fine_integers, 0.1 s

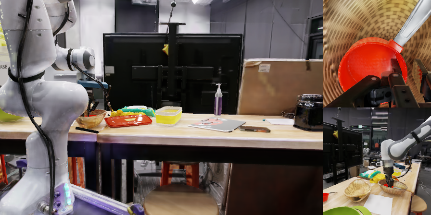R 348 205 33, -11 -5 -99, -88 46 7, 20. Camera -390 -577 229, 89 43 -14, 44 -90 2
34778,20548,3259,15715,-25774,-159,2022

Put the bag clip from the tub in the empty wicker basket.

34798,20316,3358,15726,-25784,-96,2029
